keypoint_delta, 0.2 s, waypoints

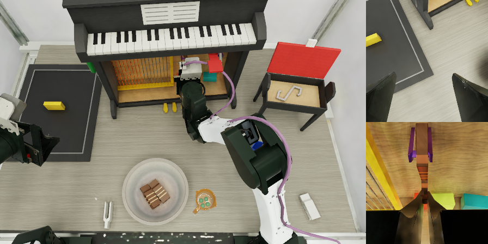R 18 720 534, -10 5 99, 99 0 10, 8. L -334 578 245, 35 50 79, 91 0 -41, 80. Camera 826, 1 90 43, 100 -2 0

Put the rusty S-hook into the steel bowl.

R498489498508495501493496499 L500500500500500500500500500
